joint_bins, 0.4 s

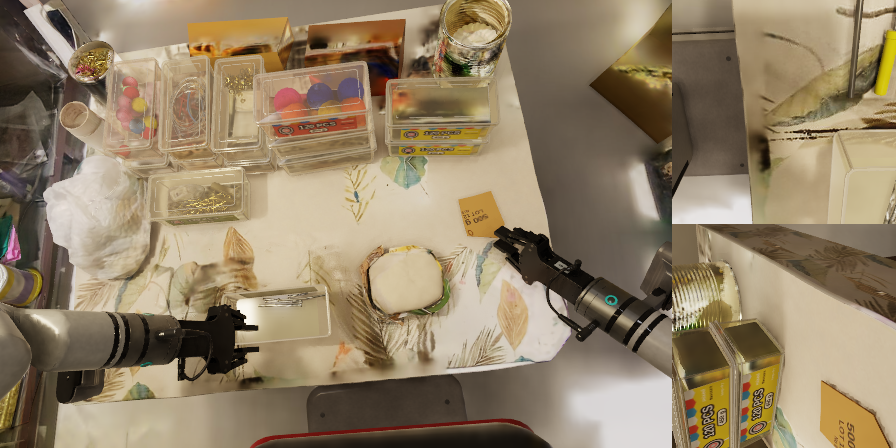R joints -13 81 -137 -82 6 -27 129, 298 -217 42, 71 53 -45, -50 -6 -86, 21. L joints -5 -86 101 117 106 88 -303, 190 174 87, -2 -45 -90, 100 -2 -1, 24. Camera 156 -19 715, 28 8 -96, -9 -99 -11

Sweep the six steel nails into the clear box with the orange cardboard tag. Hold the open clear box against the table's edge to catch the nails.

112 98 136 83 134 141 133 88 126 146 107 128 102 138 131 98
